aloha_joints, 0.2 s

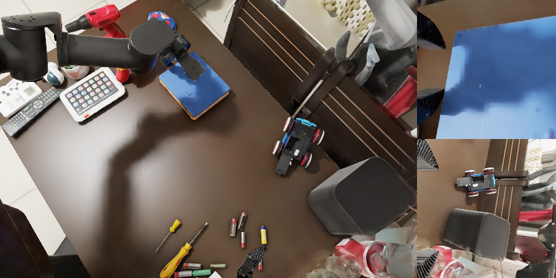R joints 21 -11 -30 -154 2 71 45, 380 -338 277, 81 19 -56, 25 -97 2, 105. L joints -49 30 -66 -61 -41 39 -61, 572 350 43, 25 32 -91, -96 -3 -28, 56. Camera 268 -214 964, 20 26 -94, 79 -62 0
[-0.857, 0.518, -1.152, -1.064, -0.722, 0.678, -1.073, 0.53, 0.373, -0.195, -0.529, -2.688, 0.037, 1.238, 0.783, 1.00]

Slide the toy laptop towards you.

[-0.853, 0.489, -1.151, -1.026, -0.717, 0.676, -1.055, 0.53, 0.386, -0.219, -0.546, -2.688, -0.042, 1.238, 0.724, 1.00]
